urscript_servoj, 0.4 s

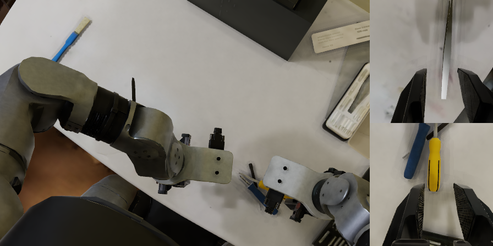R joints -62 -49 100 19 29 10 32, 228 -143 44, -4 26 -96, 100 10 -1, 28. L joints -56 31 -87 -1 -74 53 23, 175 22 39, 9 -21 -97, -91 -42 0, 31. Camera 111 -10 845, 16 9 -98, 50 -86 0
servoj([-1.0891, -0.8467, 1.7504, 0.3386, 0.5131, 0.1685, 0.5535]) # right
rq_move(169) # right
servoj([-0.9785, 0.5364, -1.5140, -0.0151, -1.2830, 0.9255, 0.3975]) # left
rq_move(160) # left

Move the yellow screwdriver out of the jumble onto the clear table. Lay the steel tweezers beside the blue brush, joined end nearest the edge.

servoj([-1.0902, -0.8556, 1.7492, 0.3403, 0.5121, 0.1667, 0.5526]) # right
rq_move(168) # right
servoj([-0.9867, 0.5232, -1.5080, -0.0270, -1.2840, 0.9253, 0.3944]) # left
